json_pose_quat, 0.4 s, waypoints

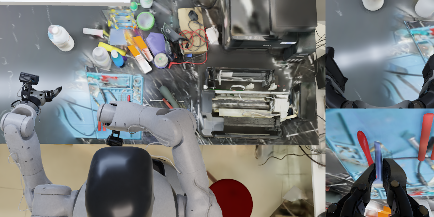R 314 93 59, 0 0 -100, 18 98 0, 10. L 447 404 173, 77 -13 -62, -16 -99 1, 121. Camera 193 -103 1484, 13 0 -99, 4 -100 0
{"right": {"position": [0.314, 0.093, 0.059], "rotation": [0.000, -0.093, -0.996, 0.002], "gripper": 0.010}, "left": {"position": [0.447, 0.404, 0.173], "rotation": [0.040, 0.898, -0.071, 0.432], "gripper": 0.121}}

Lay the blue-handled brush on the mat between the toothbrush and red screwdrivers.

{"right": {"position": [0.307, 0.117, 0.043], "rotation": [0.004, -0.020, -1.000, -0.003], "gripper": 0.000}, "left": {"position": [0.447, 0.403, 0.173]}}
